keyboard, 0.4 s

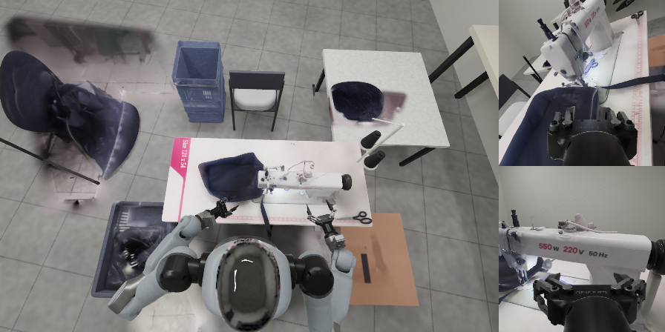R 365 1169 248, -22 27 94, 97 -3 23, 102. L -48 1222 260, 68 53 51, 31 43 -85, 50. Camera 1337, 2 94 35, 100 -2 0

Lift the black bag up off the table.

L> d18 f18 w7 i2 e5 j2 x2
